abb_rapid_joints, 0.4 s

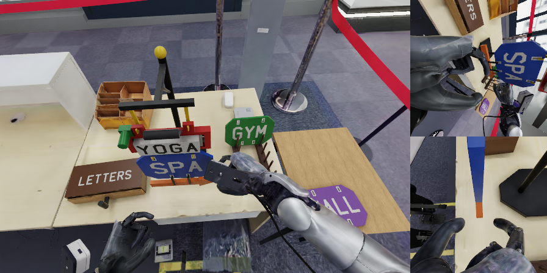R joints -34 -20 53 -81 9 4 17, 433 -68 148, 1 61 -79, 100 -3 -2, 41, tips 72 92 130, 61 145 131, 38 110 68, 21 117 74, -1 120 70. L joints 13 2 -21 -94 9 -2 -21, 299 97 196, 25 -94 23, -95 -20 22, 41, tips 54 -94 137, 44 -151 138, 17 -115 74, -1 -124 83, -22 -128 77. Camera 227 -36 638, 58 0 -82, -4 -100 -3
T_ROB_R: MoveAbsJ [-34.0,-19.5,53.0,-80.6,9.4,3.7,16.9], vmax, fine, tool0;
T_ROB_R: g_MoveTo 41.3;
T_ROB_R: Set_thumb [72.3,92.3,129.6];
T_ROB_R: Set_index [61.1,144.6,130.9];
T_ROB_R: Set_middle [37.6,110.2,68.0];
T_ROB_R: Set_ring [20.6,116.6,74.0];
T_ROB_R: Set_little [-0.9,119.9,69.7];
T_ROB_L: MoveAbsJ [13.4,1.9,-21.3,-93.6,8.5,-1.8,-20.9], vmax, fine, tool0;
T_ROB_L: g_MoveTo 41.4;
T_ROB_L: Set_thumb [54.3,-94.0,136.6];
T_ROB_L: Set_index [43.7,-151.0,137.9];
T_ROB_L: Set_middle [16.9,-115.4,74.2];
T_ROB_L: Set_ring [-0.8,-124.4,83.4];
T_ROB_L: Set_little [-22.3,-127.9,77.2];

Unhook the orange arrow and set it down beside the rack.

T_ROB_R: MoveAbsJ [-35.8,-17.8,54.4,-79.2,10.7,5.0,17.6], vmax, fine, tool0;
T_ROB_R: g_MoveTo 40.0;
T_ROB_L: g_MoveTo 40.2;
T_ROB_L: Set_thumb [54.3,-93.9,136.6];
T_ROB_L: Set_index [43.7,-151.2,138.0];
